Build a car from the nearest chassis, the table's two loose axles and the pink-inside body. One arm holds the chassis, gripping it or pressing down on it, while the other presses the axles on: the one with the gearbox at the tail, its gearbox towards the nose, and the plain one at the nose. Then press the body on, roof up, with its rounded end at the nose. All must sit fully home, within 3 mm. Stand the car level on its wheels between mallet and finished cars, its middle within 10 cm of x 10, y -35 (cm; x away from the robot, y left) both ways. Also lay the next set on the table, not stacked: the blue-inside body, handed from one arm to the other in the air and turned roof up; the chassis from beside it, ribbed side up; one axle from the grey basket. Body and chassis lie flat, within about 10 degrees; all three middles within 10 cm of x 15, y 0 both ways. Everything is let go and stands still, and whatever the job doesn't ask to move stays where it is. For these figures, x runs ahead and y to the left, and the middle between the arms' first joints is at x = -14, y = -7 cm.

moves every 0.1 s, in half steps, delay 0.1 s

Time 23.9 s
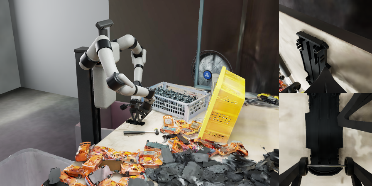C521 R505712690469594515540499591059e471623621 L494719700494576435532563571000e501622794

L501506506
L500506507
L500506507
L502506507
R498508496500498500490 L501506506
R498516496 L500506507
R498518496 L500506507
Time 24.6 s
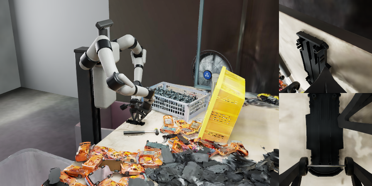C521 R504713689469594514540500592059e471623621 L494719700494576435532563571000e501622794

R498518499 L501506506
R499510504 L501506506
R501504506 L500506507
L500506507
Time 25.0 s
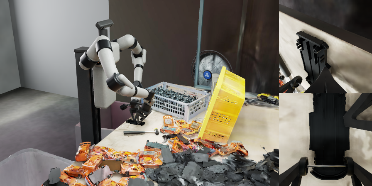C521 R504715688468594513540501592059e471624621 L494719700494576435532563571000e501622794

L500506507
L501506506
L501506506
L500506507
L500506507
L501506506
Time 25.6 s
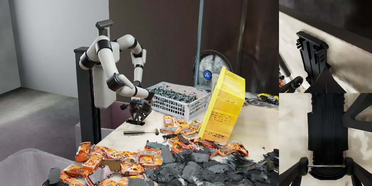C521 R504715689468594514540500592059e471624621 L494719700494576435532563571000e501622794

L501506506
L500506507
R500506500500498500490 L500506507
R500510503 L500506507
R499512504 L501506506
R499512504 L501506506
R503514500 L500506507
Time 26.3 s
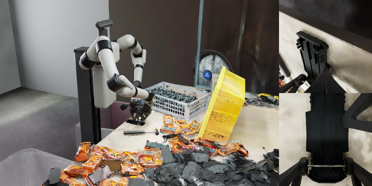C521 R504717689468594513539500592059e471625622 L494719700494576435532563571000e501622794

R505514496 L500506507
R506510495 L501506508
R504508495 L501506506
R502510494 L501506506
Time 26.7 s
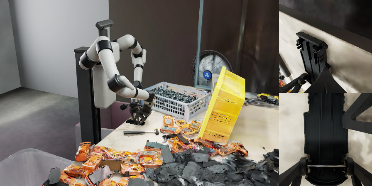C521 R504718690468594514537499593059e472626622 L494719700494576435532563571000e501622794

R504508495 L500506507
R502508494 L500506507
R502508494 L500506507
R504508495 L501506506
R502508494 L501506506
R502508494 L501506506
R504508495 L501506506
R501498496 L501506506
R498488496 L501506506
R500472497 L501506506
R500460500 L501506506
R501472498 L501506506
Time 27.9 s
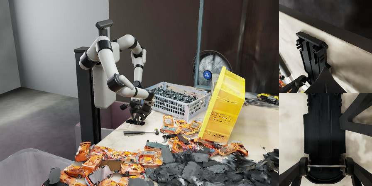C521 R504715690469594515538498592059e471625622 L494719700494576435532563571000e501622794

R500490493 L500506507
R499498494 L501506506
R498498496 L501506506
R498498496 L501506506
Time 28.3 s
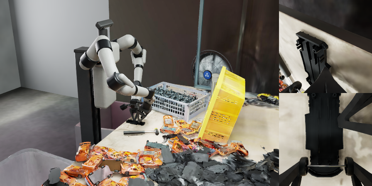C521 R505713690469594514539498592059e471623621 L494719700494576435532563571000e501622794

R498498496 L501506506
L501506506
L502506507
L502506507
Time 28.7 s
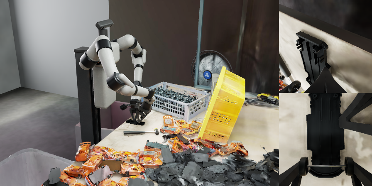C521 R504713690469594514539499592059e471623621 L494719700494576435532563571000e501622794

L500506507
R501506498 L500506507
R501512498500498500490 L501506506
R501514498 L501506506
R502514501 L501506506
R502508504 L501506506
R502504501 L501506506
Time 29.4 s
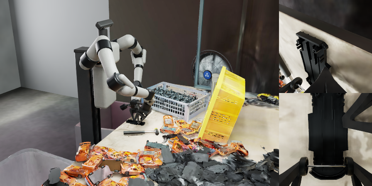C521 R504714689468594513539500592059e471624621 L494719700494576435532563571000e501622794

L501506506
L501506506
L501506506
L502506507
L502506507
L500506507
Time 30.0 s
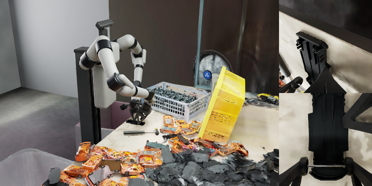C521 R504715689468594513538500592059e471624621 L494719700494576435532563571000e501622794

L501506506
L501506506
L501506506
R503502502 L501506506
R504504505 L501506506
R501502506 L501506506
L502506507
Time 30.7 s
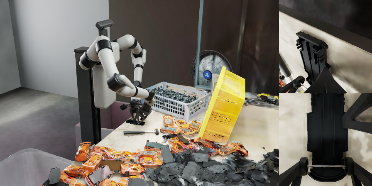C521 R504715689468594513538500592059e471625622 L494719700494576435532563571000e501622794

L502506507
L500506507
L500506507
L501506506
L501506506
L501506506
R501504498 L501506506
R503510500 L501506506
R503514500 L501506506
R502512501 L501506506
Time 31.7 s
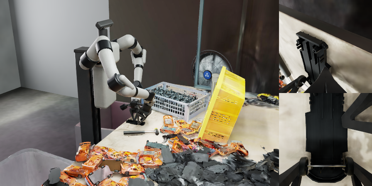C521 R504717690468594513538501592059e472625622 L494719700494576435532563571000e501622794

R506510499 L501506506
R508512496 L501506508
R508508496 L501506508
R505508496 L501506506
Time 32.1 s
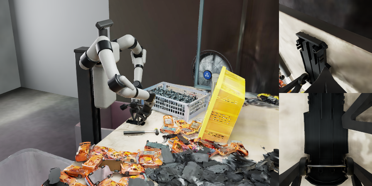C521 R504718690467594513537500593059e472626623 L494719700494576435532563571000e501622794

R505508496 L499506504
R505508496 L501506506
R505508496 L500506507
R505508496 L500506507
R505508496 L501506506
R505508496 L499506504
R505508496 L501506506
R505508496 L500506507
R502496497 L500506507
R500486497 L501506506
R501472498 L499506504
R502462501 L500506507
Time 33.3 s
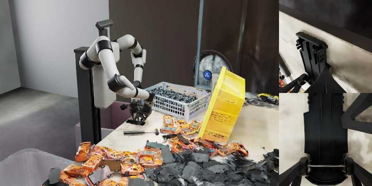C521 R505716690468594514538499593059e472626622 L494719700494576435532563571000e501622794

R501474496 L500506507
R499492492 L501506506
R498500493 L501506506
L500506507
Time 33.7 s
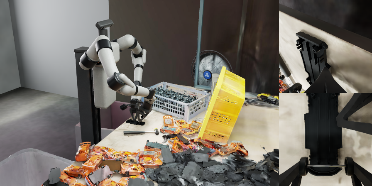C521 R505712690469594514538499593059e471623621 L494719700494576435532563571000e501622794

L500506507
L501506506
L499506504
L501506506
L500506507
R499508502496498492490 L500506507
R499514502495496486490 L501506506
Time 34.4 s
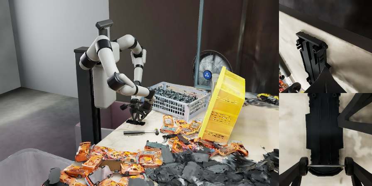C521 R505712690469594513538500592059e471623621 L494719700494576435532563571000e501622794

R498516503497496490490 L499506504
R503514500 L501506506
R503510502 L500506507
R502508501 L500506507
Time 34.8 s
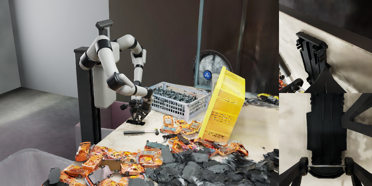C521 R504714690473596510536501593059e471623621 L494719700494576435532563571000e501622794

R502504501 L500506507
R502504501 L501506506
R502504501 L501506506
R503504502 L500506507
L500506507
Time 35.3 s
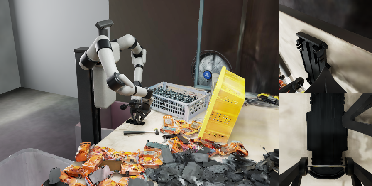C521 R504715690473596510536500593059e471623621 L494719700494576435532563571000e501622794

L501506506
L499506504
L500506507
L500506507
R500504500 L500506507
R501510498 L501506506
R501512498 L499506504
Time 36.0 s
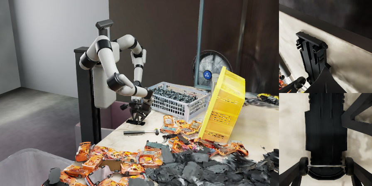C521 R505716690474596510537500593059e471624621 L494719700494576435532563571000e501622794

R500512500 L499506504
R502512501 L500506507
R505514496 L500506507
R504510495 L500506507
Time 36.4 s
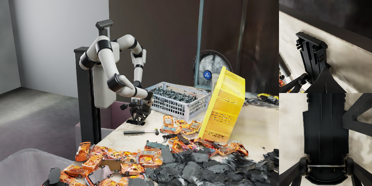C521 R504718690473596511536500593059e471625622 L494719700495576435532563571000e501622794

R502508497 L501506506
R501508496 L499506504
R502508494 L501506506
R502508497 L500506507
R501508496 L500506507
R501508496 L500506507
R504508495 L500506507
R504508495 L499506504
R501508496 L499506504
R501508496 L499498504
R504508495 L501490506
R502504497 L499478504
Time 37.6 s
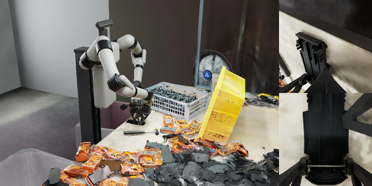C521 R505718690473596511535500594059e471625622 L494719700495576435532563571000e501621794

R500502497 L497470508
R498498499500500500490 L499476504
R498492499 L501486498
R500494500 L498492496
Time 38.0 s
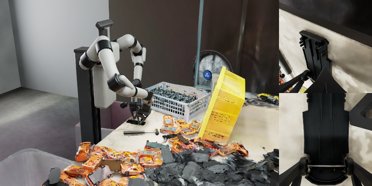C521 R505718690473596511536500593059e471625622 L494716701495577436532561572000e501619795

R500496500 L496492495
L496492495
L496490495
L498492496
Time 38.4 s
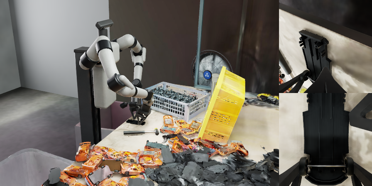C521 R505717690473596511536499593059e471625622 L494716701495577436533562572000e501619795

L498496499
hold
hold
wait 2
R500498500500500500522 L501484508
